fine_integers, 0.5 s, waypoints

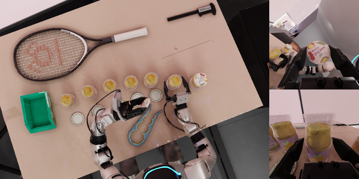R 360 -205 62, 100 -5 -4, -5 -100 -2, 78. L 296 -36 287, 3 -91 41, -59 32 75, 58. Camera 250 20 1392, 10 -3 -99, -32 -95 0
36013,-20504,6226,22464,-812,21680,7799,29602,-3614,28683,11188,-3366,5711,5822

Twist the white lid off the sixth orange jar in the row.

35915,-20797,5391,22692,-689,21173,8048,29264,-3864,28882,11130,-3495,5606,4429
